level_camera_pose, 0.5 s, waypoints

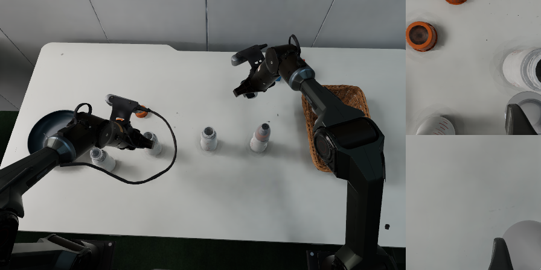R 135 751 494, -18 95 24, 87 4 48, 43. L -209 717 316, 9 94 32, 95 1 -31, 21. Camera 858, -2 91 41, 100 2 0
R534688373482595524587504548043 L448679329509594532595501469021

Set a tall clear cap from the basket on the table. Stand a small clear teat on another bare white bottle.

R494695368478595522575502566030 L452678326514594532591501459017
